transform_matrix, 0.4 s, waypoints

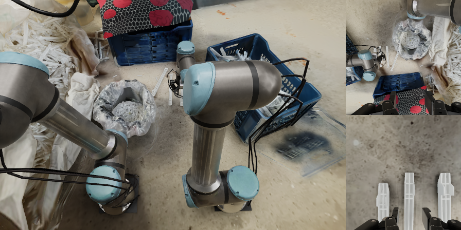R 524 -60 41, 0 0 -100, 6 100 0, 41. L 261 173 721, 48 -1 -88, 1 100 -1, 49. Camera -172 16 934, 53 -2 -85, -2 -100 1
right matrix: -0.998 0.059 -0.003 0.524 0.059 0.998 0.002 -0.060 0.003 0.001 -1.000 0.041; gripper: 0.041
left matrix: -0.878 0.008 0.479 0.261 0.003 1.000 -0.012 0.173 -0.480 -0.010 -0.877 0.721; gripper: 0.049

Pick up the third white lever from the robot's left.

right matrix: -0.997 0.074 -0.001 0.525 0.074 0.997 0.004 -0.059 0.001 0.003 -1.000 0.044
left gripper: 0.050
